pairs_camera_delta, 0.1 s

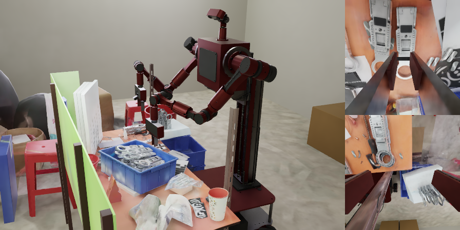R -225 -58 2352, -1 93 36, -34 -34 88, 92. L -109 177 2037, 0 92 39, 52 33 -79, 19. Camera 917, 0 -94 -34

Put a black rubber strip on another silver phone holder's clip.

R: position x=+0 y=+0 z=+0 | L: position x=+1 y=+5 z=+1 rotation rx=-0.2 ry=+0.4 rz=-0.3 grip=-7
